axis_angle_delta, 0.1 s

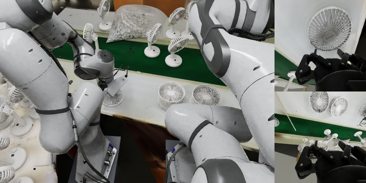R 352 -262 393, 48 1 -88, -1 100 1, 89. L 347 253 5, 14 25 -96, -87 49 0, 89. Camera -271 -42 843, 60 9 -79, 9 -100 -5

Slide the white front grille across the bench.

left position: 0.2 0.3 0.2; rotation: 0.63 -0.75 0.21 0.3
